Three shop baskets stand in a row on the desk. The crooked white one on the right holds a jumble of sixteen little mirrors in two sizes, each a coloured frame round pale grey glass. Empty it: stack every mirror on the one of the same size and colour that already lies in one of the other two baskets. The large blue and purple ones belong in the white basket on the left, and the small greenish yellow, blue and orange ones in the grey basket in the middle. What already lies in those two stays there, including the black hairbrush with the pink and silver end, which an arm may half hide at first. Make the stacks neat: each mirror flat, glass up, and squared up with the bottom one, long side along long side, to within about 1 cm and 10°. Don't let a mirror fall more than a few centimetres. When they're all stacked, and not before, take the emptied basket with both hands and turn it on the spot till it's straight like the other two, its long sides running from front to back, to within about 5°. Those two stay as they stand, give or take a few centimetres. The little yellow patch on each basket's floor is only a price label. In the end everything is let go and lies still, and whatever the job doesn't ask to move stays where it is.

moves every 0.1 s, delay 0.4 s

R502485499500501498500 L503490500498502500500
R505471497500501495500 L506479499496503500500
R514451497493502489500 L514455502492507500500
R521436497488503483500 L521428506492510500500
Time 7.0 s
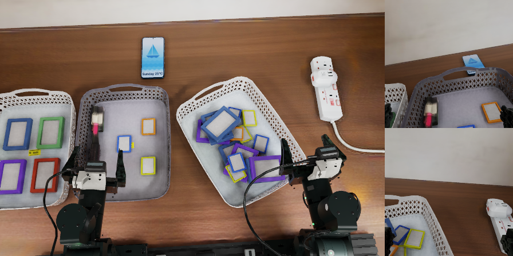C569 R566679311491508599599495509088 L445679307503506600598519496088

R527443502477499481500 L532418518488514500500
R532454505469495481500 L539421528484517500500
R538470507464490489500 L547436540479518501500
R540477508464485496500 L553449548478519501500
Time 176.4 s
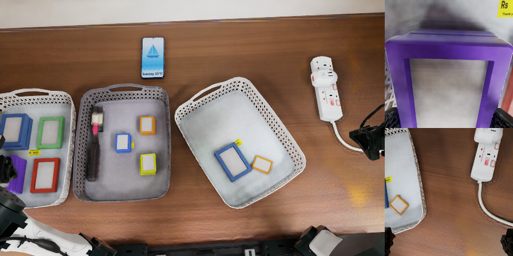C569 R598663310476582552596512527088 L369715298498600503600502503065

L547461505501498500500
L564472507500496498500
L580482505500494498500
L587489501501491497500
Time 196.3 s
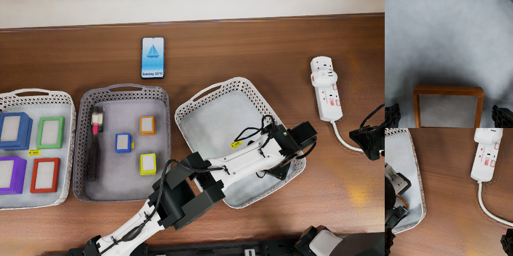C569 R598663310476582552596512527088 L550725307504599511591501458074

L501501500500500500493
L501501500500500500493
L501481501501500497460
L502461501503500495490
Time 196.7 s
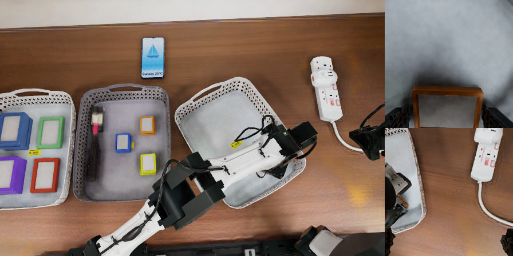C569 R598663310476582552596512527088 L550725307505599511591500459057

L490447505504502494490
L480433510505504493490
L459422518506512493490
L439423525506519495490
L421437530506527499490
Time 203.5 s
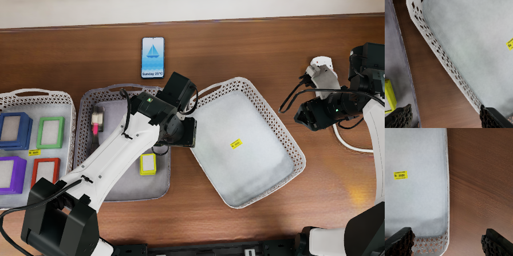C569 R569681328476595521588512546054 L494694316520597514598480494054

R497526511498499495500 L501530489494482504500
R499522507499500496500 L495531492494489507500
R500515503 L493521495497493507500
R501512498498500498500 L493513496499496505500
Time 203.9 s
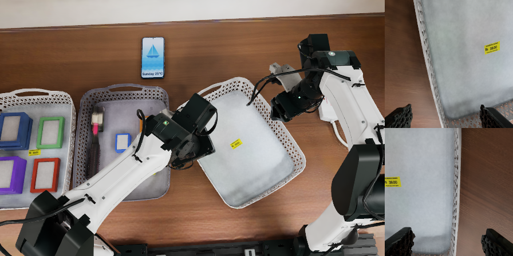C569 R560697336484599504586512550054 L504696308525595517589470535054

R501510496498500498500 L493508496500497504500
R500509497498500498500 L493508496500498504500
R500508497498500498500 L493508495500499504500
R500507498 L493508495500499504500
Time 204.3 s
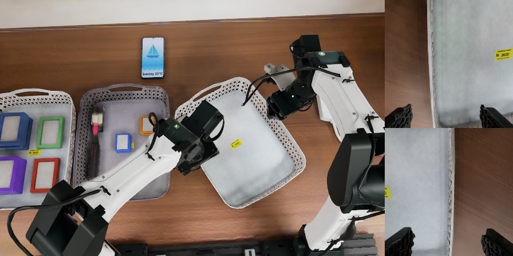C569 R560701339486599505586510550054 L505702307522597514585474546054

R501507498 L494506496501499504500
R501505498 L497503498
R500503499
hold
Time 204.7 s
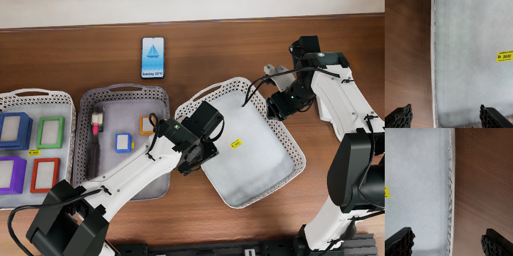C569 R560702338486599505586510550054 L505703307520597514584475547054

hold
hold
hold
hold
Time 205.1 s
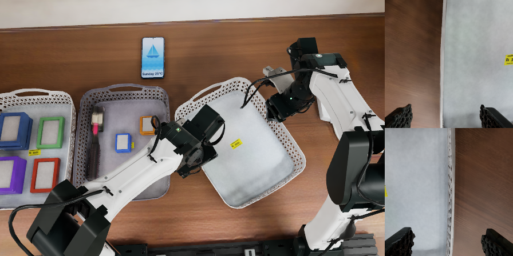C569 R560703338487599503586509550054 L504704306517597515585478548054

R500506500498500500500 L501504500499500500500
R500511500497500500500 L502510500498500501500
R500518499495500499500 L501518500496500503500
R499521499494500499500 L501526499494500505500
R499520499495499499500 L501526499494500505500
R499517500496500500500 L501522500495500503500
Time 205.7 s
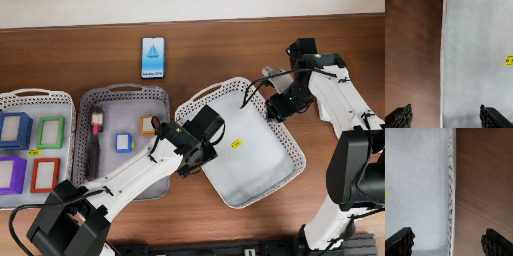C569 R560705338487599502586510550054 L504704306517597515585477548054

R499510500497500500495 L502515501497500502495
R499507500498500500495 L501511500498500501495
R499504501499500500492 L501508500498500501492
R499501502500500500492 L500506499498500501492
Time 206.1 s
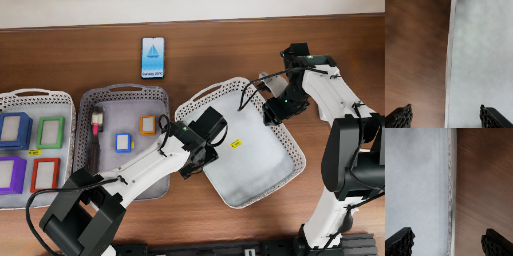C569 R559712337488599496586512550054 L504711306513599510586483549054

R500499502501500500492 L500506499498500501492
R500499502501500500492 L500505499498500501492
R500499501501500500492 L500504499498500501492
R500498501500500500492 L500504499498500501492
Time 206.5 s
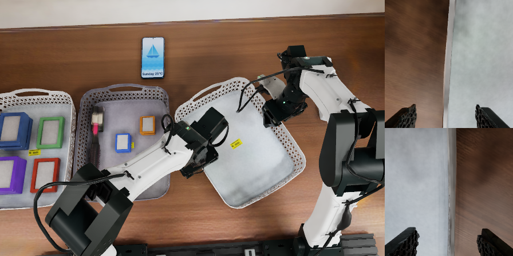C569 R559715337488599493586514549045 L504714306512599510586485549045

R500498501500500500492 L501502500499500500492
R500498501500499500492 L501500500500500500492
R500498501500499500492 L501499500500500500492
R500498501500500500492 L501499500500500500492
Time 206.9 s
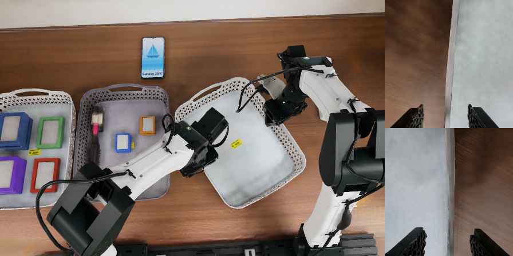C569 R559715337488599493586513549034 L504715306512599509586486549033

R500499502501500500492 L501499501500500500492
R500499502501500500492 L501499501500500500492
R500498501500500500492 L501499501500500499493
R500498501500500500494 L502498501500500499495
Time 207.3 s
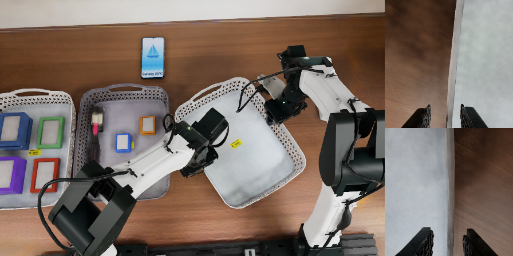C569 R559715337488599493586513549022 L504715306511599508586486549020

R500499502501500500495 L502498501500500499495
R500499502501500500495 L502498501500500499495
R500499502 L501499501
L502498501
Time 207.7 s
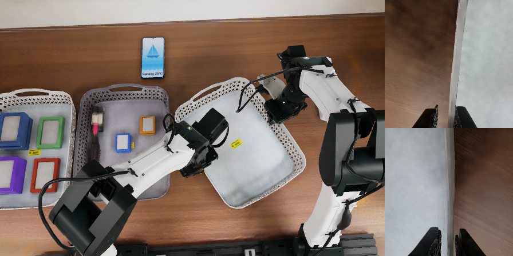C569 R559715337489599493586513549009 L504715306511599508586487549008

L501499501
R500499502501500500506 L501499501500501499506
L501499501
L501499501
L501499501
L501499502
L501499502
L501499501
L501499501
L501499500
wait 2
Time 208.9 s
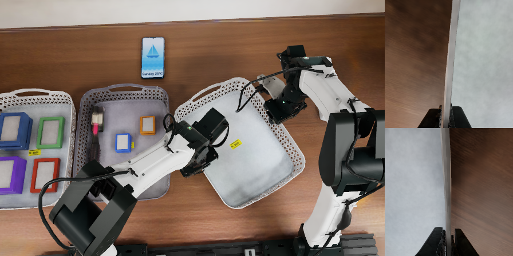C569 R559715337488599493586514549004 L504715306511599508586487550003

hold
R501499498500502500500 L500499502500503500500
R503499496500504500500 L499499505500505500500
R504500492500507500500 L498499507501508500500
R505500489500509500500 L497500508501510500500
R507500485500511500500 L496500509501512500500
R508500482499512500500 L496499510500514500500
R507500480499513501500 L496499511500515500500
R507500480499514501500 L497500511500516500500
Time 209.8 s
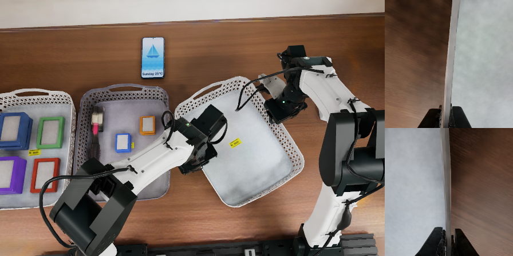C569 R559715337488599494588513545004 L503715308511599508588487546003

R506500479499514501500 L497500511500516500500
R505500479499514500500 L497500511500516500500
R505500479499514500500 L498500511500516500500
R504500479499514500500 L499500511500516500500
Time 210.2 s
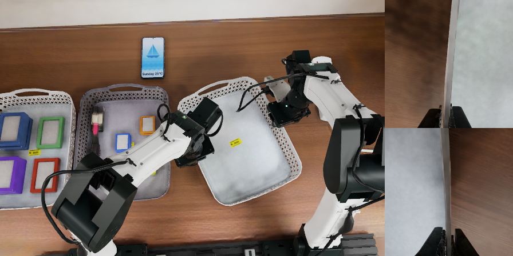C569 R561715334487599496593513534004 L502715311512599506593487535003

R504500480499513500500 L499500510500515500500
R503500481499512501500 L499501509500513500500
R502500482500510501500 L500501508500512500500
R502500483500509501500 L500501507500511500500
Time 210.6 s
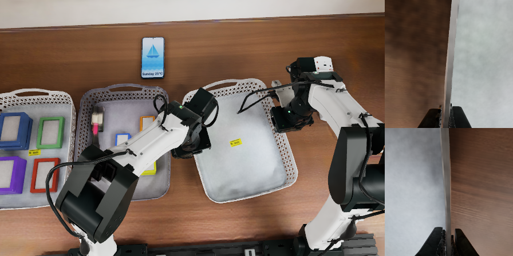C569 R562715330487599497597513520004 L500715316512599504597487521003

R502500487499506500500 L500500503500507500500
R501500490499503500500 L500500500500504500500
R501500491 L500501498
R501500491 L500501498
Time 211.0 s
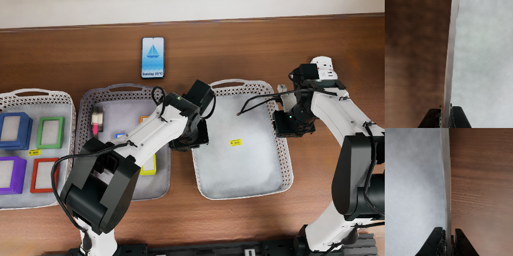C569 R563715326487599499599513509004 L500715320513599503599487510003

R501500492 L500501497
R501500491 L500501497
R501500493 L500501498
R501500495 L500501498
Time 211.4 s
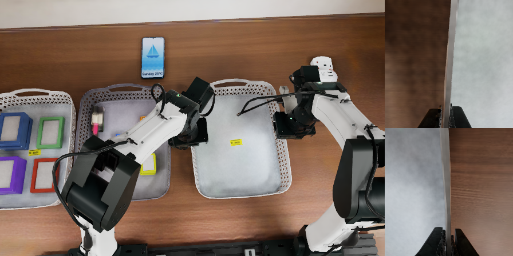C569 R563715325487599499599513506004 L500715321513599503599487507003

R501501497
hold
hold
hold
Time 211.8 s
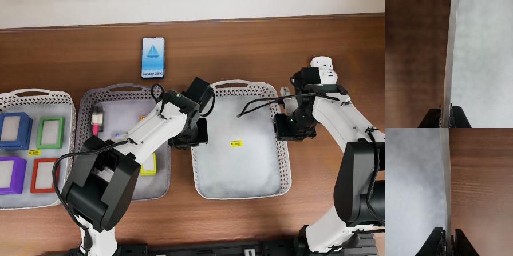C569 R563715324487599499599513504004 L500715321513599502599487505003

hold
hold
hold
hold
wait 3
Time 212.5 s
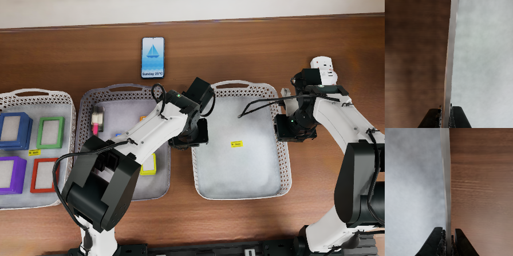C569 R563715323487599499599513504004 L500715320513599502599486504003

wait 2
R499500500500500500540 L499501500500500500540
R499500501500500500540 L499501500500500500540
R499500501500502500524 L499501500500500500525
R499500501500503500506 L499501500500500500506
R499500501500503500500
R499500501500503500500
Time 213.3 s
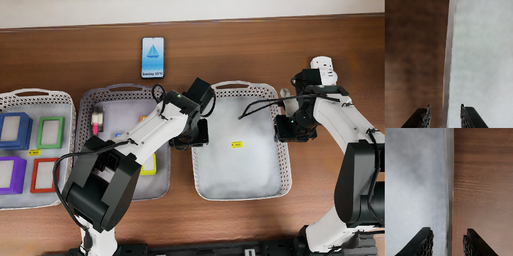C569 R564715323487599499599513507033 L500715320513599502599487504032

hold
hold
R501489502504501500500 L499487501502500498500
R502478503507501500500 L499475502505500497500
